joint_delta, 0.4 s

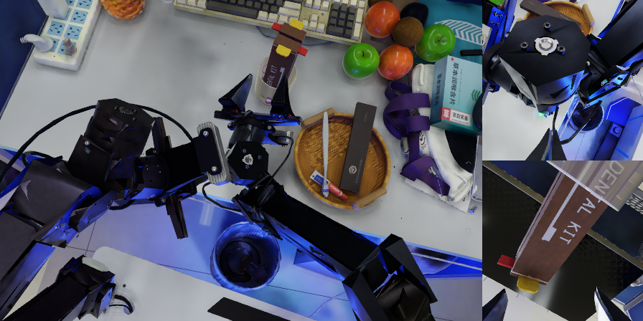R joints 59 141 96 55 58 139, 438 139 163, 100 2 5, 1 84 -53, 65. L joints -13 51 52 -52 28 37, 224 175 204, 43 -58 -69, -83 -55 -5, 0. Camera 80 120 755, 32 2 -95, 32 -94 8

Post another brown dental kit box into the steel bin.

R509535536505552661501 L400399503398371618500
